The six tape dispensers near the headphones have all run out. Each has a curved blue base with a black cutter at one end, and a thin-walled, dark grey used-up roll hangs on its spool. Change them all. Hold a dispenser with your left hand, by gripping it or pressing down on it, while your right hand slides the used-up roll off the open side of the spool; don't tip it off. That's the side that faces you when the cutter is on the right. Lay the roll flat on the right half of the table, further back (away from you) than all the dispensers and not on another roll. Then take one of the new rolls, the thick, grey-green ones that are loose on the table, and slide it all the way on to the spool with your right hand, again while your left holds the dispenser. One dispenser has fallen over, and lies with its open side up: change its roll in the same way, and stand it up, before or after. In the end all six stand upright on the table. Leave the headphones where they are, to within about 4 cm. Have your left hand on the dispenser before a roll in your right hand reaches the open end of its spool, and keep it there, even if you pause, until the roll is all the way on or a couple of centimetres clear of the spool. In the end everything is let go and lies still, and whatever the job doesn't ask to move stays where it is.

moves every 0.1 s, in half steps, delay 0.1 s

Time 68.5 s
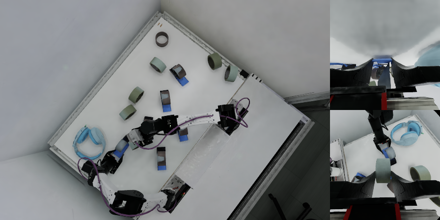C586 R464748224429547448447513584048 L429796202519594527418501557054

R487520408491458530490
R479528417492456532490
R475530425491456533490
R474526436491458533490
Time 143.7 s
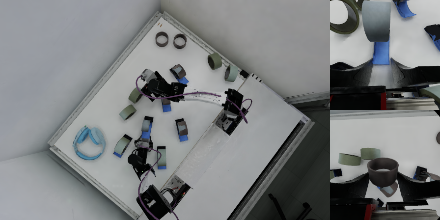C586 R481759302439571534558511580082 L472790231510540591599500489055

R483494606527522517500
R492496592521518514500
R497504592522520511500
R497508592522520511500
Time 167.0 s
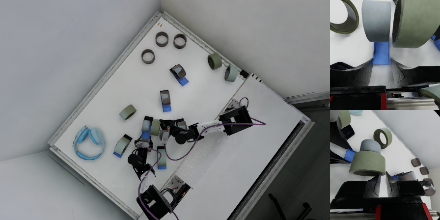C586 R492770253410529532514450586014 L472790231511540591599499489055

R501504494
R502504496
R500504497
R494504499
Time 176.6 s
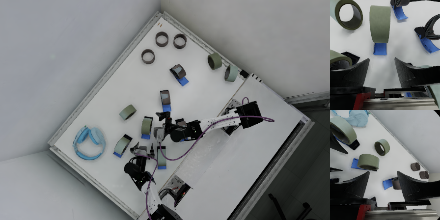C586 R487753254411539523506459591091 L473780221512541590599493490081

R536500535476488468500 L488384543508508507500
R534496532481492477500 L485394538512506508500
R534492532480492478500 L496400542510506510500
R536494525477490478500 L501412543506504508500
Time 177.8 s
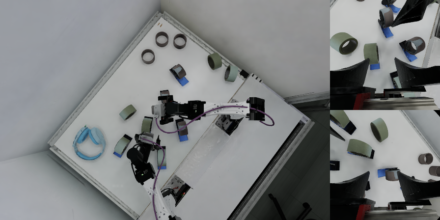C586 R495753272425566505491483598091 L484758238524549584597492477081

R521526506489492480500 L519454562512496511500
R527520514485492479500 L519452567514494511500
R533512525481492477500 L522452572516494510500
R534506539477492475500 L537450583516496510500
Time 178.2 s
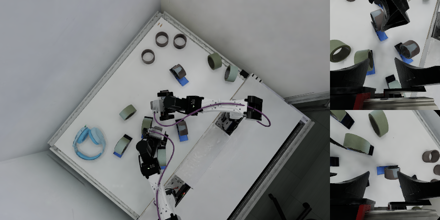C586 R496756275431572500489490599091 L493758244527553581596493473081

R533508528480492478500 L528446575520498509500
R538518518477490475500 L520454579522494508500
R543524514473486473500 L516464587522490508500
R543522524470486473500 L526470602523490507500
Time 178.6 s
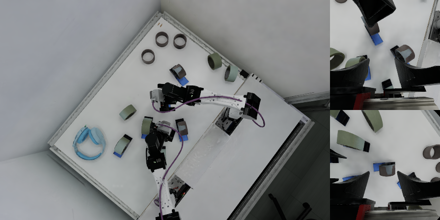C586 R498755284437577494489499599091 L502760250529556578595493470081

R548528533467490472500 L523486605526488507500
R550534527467490472500 L508498599531484506500
R551536515465488472500 L488508597532480505500
R542528497471488477500 L481490582532482505500
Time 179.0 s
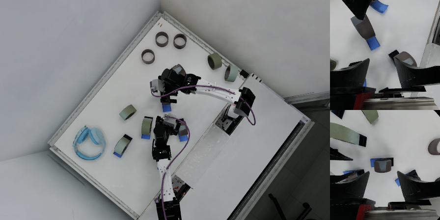C586 R502759293445582484489512599091 L509768258528558577595494470081

R538526493469488481500 L480502573531484503500
R536524487469488481500 L482504566531486503500
R532524489468488482500 L480510568531486503500
R532526492471490483500 L482512564528488503500
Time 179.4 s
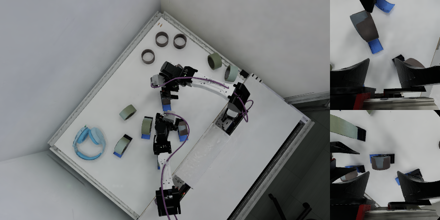C586 R505763297452584474488523597091 L508777263524557579597495475081

R530518483476492486500 L484486557531488503500
R525510474477492488500 L484472557531490503500
R520504471480492491500 L486468555531492503500
R517502473480492491500 L486472555531494503500
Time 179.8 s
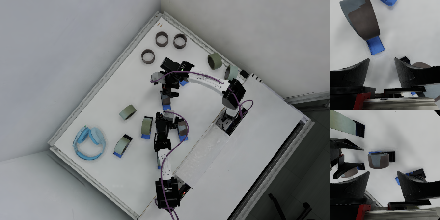C586 R506766298456584467487531594091 L507784265521557580597495477081

R518506475480494491500 L486476553528494503500
R520506476481494489500 L486472550528494503500
R518504475482496491500 L488466548528494503500
R518502475482496491500 L488466548527494501500
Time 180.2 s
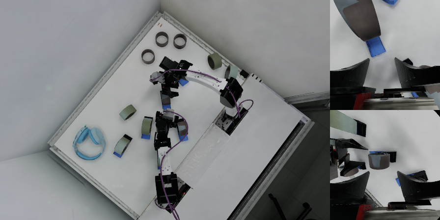C586 R506768298458583463486534593091 L507787266521556580597496477081

R518502475482496491500 L487468547525494503500
R517500476484496493500 L488466546525494503500
R518500478484496493500 L487460544525494503500
R518498478487496493500 L487452544528494503500
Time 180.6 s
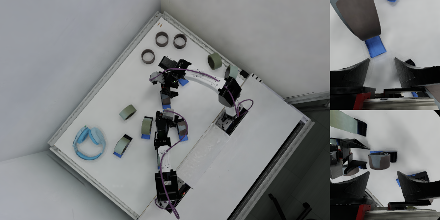C586 R506768298460583461486537592091 L507790267521556580597495477081

R517496476488498494500 L487450544528494503500
R517496476488498494500 L488450543525494503500
R516498479488498494500 L489452540525494503500
R513500484492498496500 L489456537523494502500
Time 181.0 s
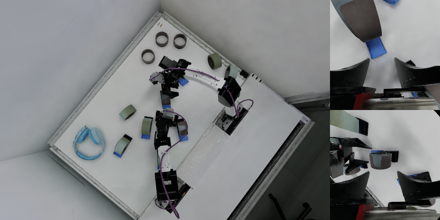C586 R507768297461582458486540591091 L507789268521554581597496478081

R510500490 L492460535521496501500
R505502496 L494466528517498502500
R503502497 L495472522514498501500
R503502497 L497480515508500501500
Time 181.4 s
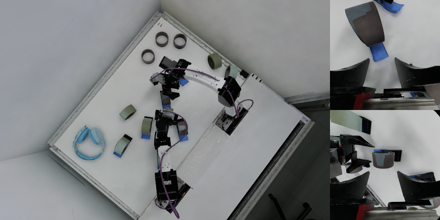C586 R508768295462581455486542589091 L506786271519549585598498480081

R503502500 L498486510
L499492506
hold
hold
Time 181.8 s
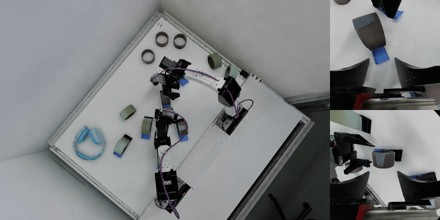C586 R509768295463581455486543589091 L506784273518546587598499480081

L500502497
L500502497
L500502497
L500502497
L500502497
L500502497
L502504496
L502504496
L503502497
hold
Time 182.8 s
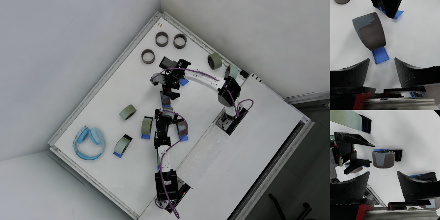C586 R509768295463581455486543589091 L506784273518546587598499480081

R496506498 L501508502
R493514495 L500514503
R491520492500502500500 L500514503
R488522489 L501512504
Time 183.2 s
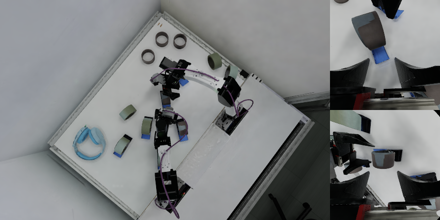C586 R509769295463581455486543589091 L506785272518547586598499480081

R488516492 L501504504
R489510493 L502500506
R491506492 L502498506
R494504492 L502498506
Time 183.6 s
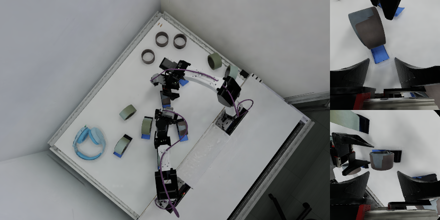C586 R508771295462581456486542589091 L506786272518548586598498480081

R495506491 L501504507
R495504491 L500510510
R497504493 L499510508
R499504496 L501510507
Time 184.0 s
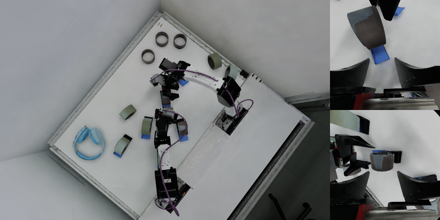C586 R508771294461581456486542589091 L506787273519548586598498480081

R500504500 L502508509
R501504502 L502506509
R501504502 L502508509
R501504502 L502510509
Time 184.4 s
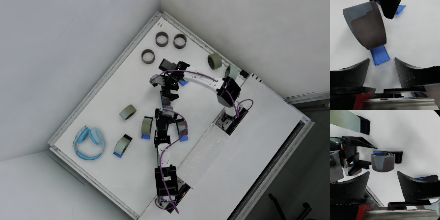C586 R507771294461581455487543589091 L506789273519547586598499480081

R501504502 L503506507
R501504502 L502502506
R501504502 L503498503
R501504502 L503496503
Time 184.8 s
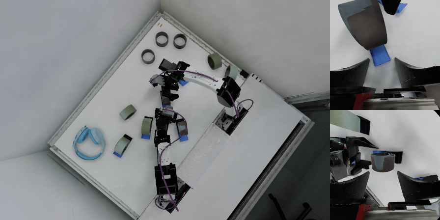C586 R507771294462581456487543589091 L506791274519547586598499480081

L503498503
L503498503
L504498502503500500490
L504500502503500500490
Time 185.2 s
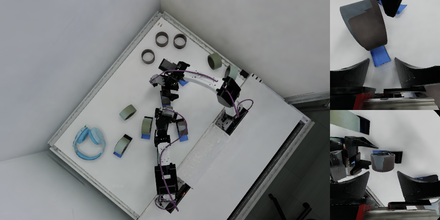C586 R507771294462581456487543590091 L506790274519547586598499480080

L503500500501500502492
L502504499
L499504496
L499506496
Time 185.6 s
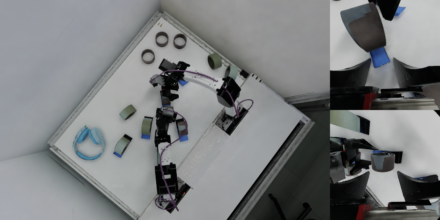C586 R507771294462581456487543590091 L506790275519545587598499479071

L497504497497500500460
L497504497497500500460
L499506496497500500470
L495508494
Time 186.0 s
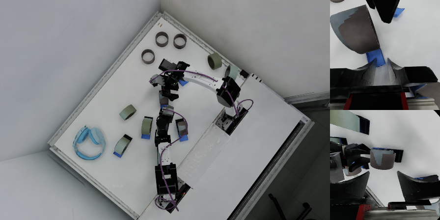C586 R507772294462581456487543589091 L507789275520545587598499478033

L495508494
L495508494
L496506495
L497506497
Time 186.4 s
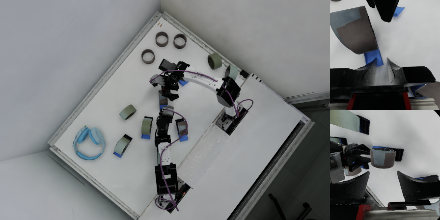C586 R507772294462581456487543589091 L507789275520545587598499478031

L499506496
L499506496
L499506496
L499506496
L500504497
L500504497
L500504497
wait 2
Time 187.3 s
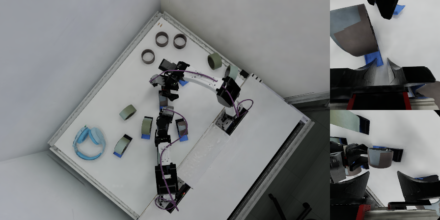C586 R507772294462581456487543589091 L507790274519546586598499479031

hold
R494492502496504495500 L500468503506500501500
R489486506492506491500 L498438504511500501500
R485484507491506489500 L498426504513500500500
R485474507489508486500 L497418503514498501500
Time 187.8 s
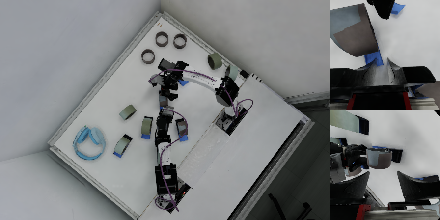C586 R506772294463581455488544589091 L507790274519547586598499479031

R490468503486508483500 L496418501514498501500
R497470500489506486500 L489432499511488501540
R505478496490504488500 L482444497507478499540
R514484491492504491500 L475452497506464498535
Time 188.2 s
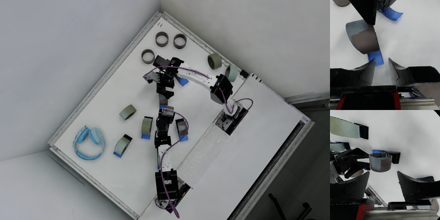C586 R502770296465582454492547588091 L506783274517546587598500481055

R511484494495502494500 L468456498505454496507
R506486495 L472456500506456498500
R505486496 L476454502507460497500
R502488499 L481466502507472497500
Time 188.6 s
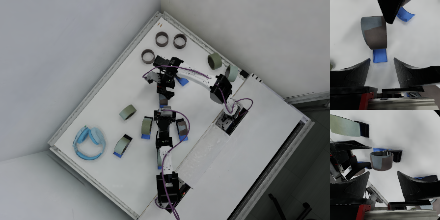C586 R504770295468582452494549587091 L502782272501549587600500499075

R500488500 L487474503509480498500
R500492500 L494478505509490498500
L499482506507494499500
L504488505506496498500
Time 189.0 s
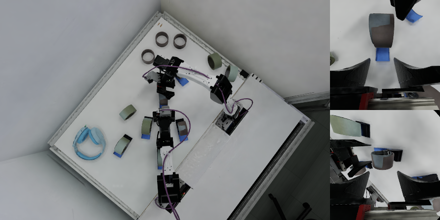C586 R504768295468582452495549587091 L499783272494550586600500508075

L504494505506498498500
L507498505504498499500
L507500505
L505498506
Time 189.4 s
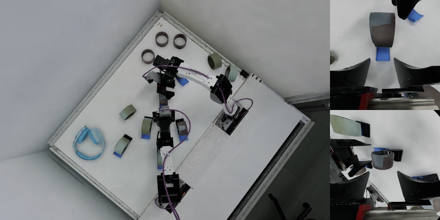C586 R504768295468582452495549587091 L499783271493551586600500508075

L505496506
L505492506506500498500
L505492506506500498500
L505492506506500498500
L503492507506500498500
L503492507506500498500
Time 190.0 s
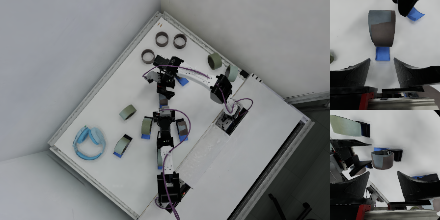C586 R504768295468582452495549587091 L499784271493551585600500509075

L503492507506500498500
L504494505
L503496503
hold
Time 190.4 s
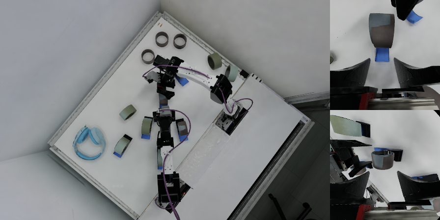C586 R504768295468581452495549587091 L500783272493550587600499509075

hold
hold
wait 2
R499506496 L500512503
R500514490498502501500 L499524506
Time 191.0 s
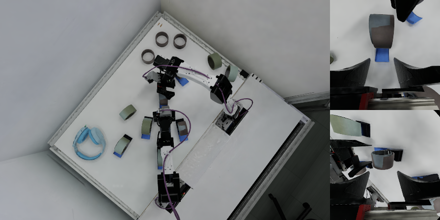C586 R504769295468582452495550587091 L500783272493549587600499509075

R497520487 L499522506
R487518487 L501512504
R479502494503500507500 L499496506
R479494496505498509500 L499488506
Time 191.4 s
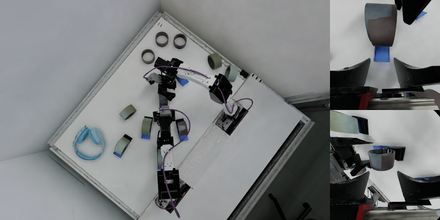C586 R506773294470581450499552585091 L500787272493551586600499509075

R482492497503498507500 L499490506
R485490497503498507500 L500490503
R486490496503498507500 L499498506
R486492496503498507500 L499504508
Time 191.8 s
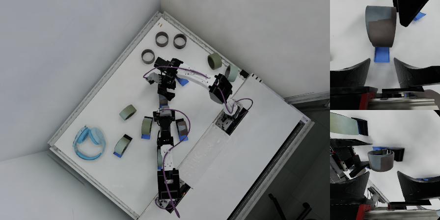C586 R506773294469581450499552586091 L500787272493550586600499509075

R486492496504498505500 L499504508
R492492496 L499510508
R494494499 L499512508
R497496503 L500508510
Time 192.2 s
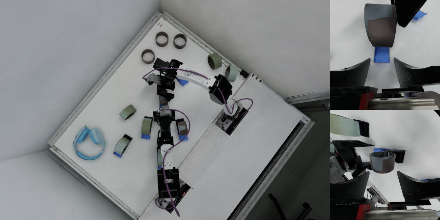C586 R504773293469581451497551586091 L500788273493550586600499509075

R497496505 L499510511
R497496505 L499510514
R498496504 L499504514
R498496504 L500500513
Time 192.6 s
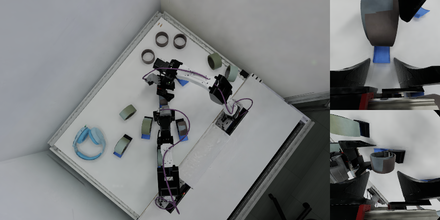C586 R504772293468581451497551586091 L500791273493551586600499509075

L499490514
L499488514
L500490513
L497490513
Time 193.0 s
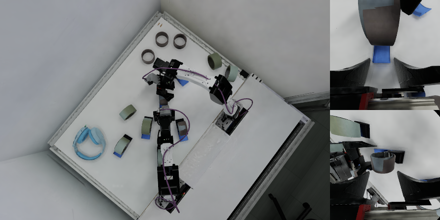C586 R503772293468581451496550586091 L500792273493551586600499509075

R503502500 L499490511504502502496
L499494508
hold
hold
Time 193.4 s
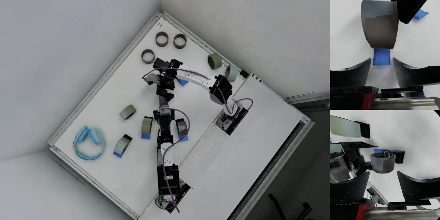C586 R503772293468581451496550586091 L500790274493549587600499509072

hold
hold
L499500498500500500460
L499500498498500501460
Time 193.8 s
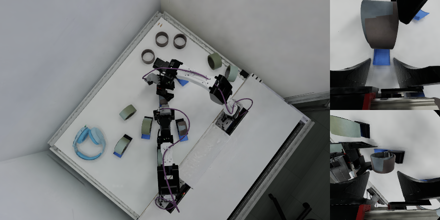C586 R503772293468581451496550586091 L500790275493549587600499509067

L499500498500500500469
L499500498500500500476
L499500498498500501476
L499500498500500500476
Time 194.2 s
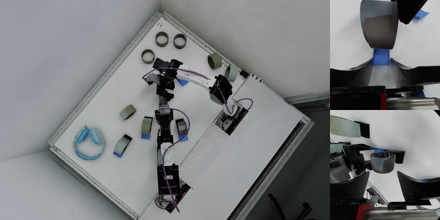C586 R503772293468581451496550586091 L500790275493549587600499509055

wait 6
R495512494498502501500
R489522486498506501500
R485532479498506501500
R480538475
R473538476
R472538479
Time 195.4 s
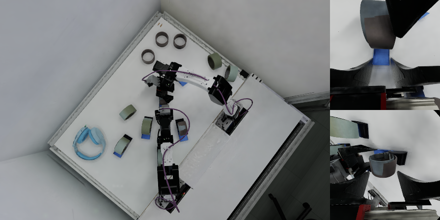C586 R503776290468581451499551586091 L500790275493549587600499509055

R477532488
R485526494
R489518499
R494518499
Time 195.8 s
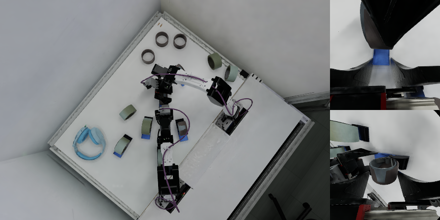C586 R500778288466581452499551586091 L500790275493549587600499509055

R497518500
R499518498
R499514498500500500487
R499512498499500498487
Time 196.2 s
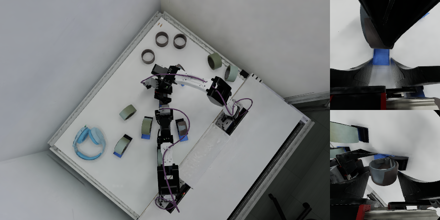C586 R500779288465581452499550586089 L500790275493549587600499509055

R499510498499500498490
R499508498499500498495
R500508497
R500508497
R500508497499500498506
R500508497
R523498500500500500500
R546490499500498503500
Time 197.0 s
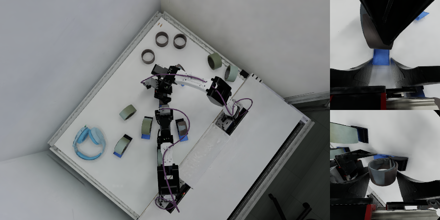C586 R500779288465581453499550586082 L500790275493549587600499509055

R568490499
R587490499
R594486498500498497500
R594480498
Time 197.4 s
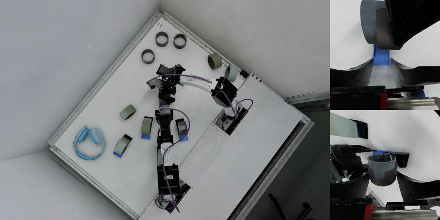C586 R506779288462580453498550587083 L500790275493549587600499508055

R586432508509502508500
R576386518516506520500
R549346548525514531500
R524330571531518539500
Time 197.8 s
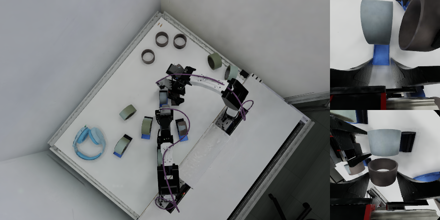C586 R519773288460580456499548588083 L500790275494549587600499508055

R490380573528516531500
R459432570520510522500
R438470560515506516500
R420484557515504519500
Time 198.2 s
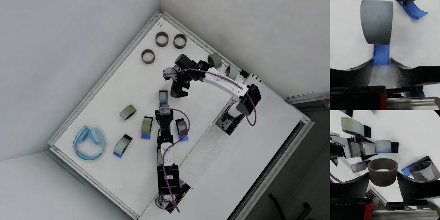C586 R517757298445577469499537593083 L500790274494549587600498508055

R409486550516504523500
R401478547518502529500
R417470537517502527500
R411472533517500530500
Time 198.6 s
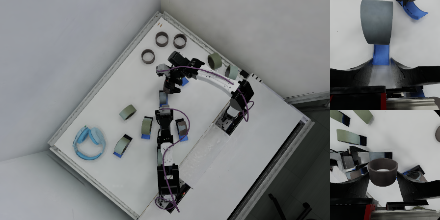C586 R506759303441575472498533594083 L500790274494549587600498508055

R408478533515502529500
R395482536516500533500
R413478532514500527500
R411480533514500530500
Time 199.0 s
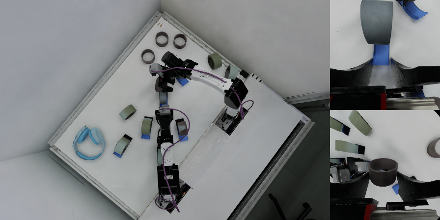C586 R495762306435571474494529595083 L500790274494549587600498508055

R407476534516502533500
R392478536517500537500
R410476529515500531500
R407478531516500533500
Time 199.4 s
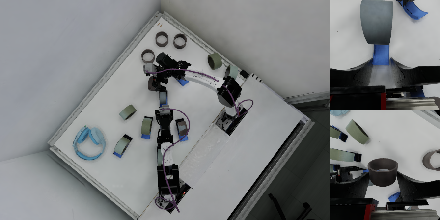C586 R484766308429566476491526596083 L500790274494549587600498508055

R405476536516502536500
R392478538517500540500
R410476535515500534500
R408476533515500534500
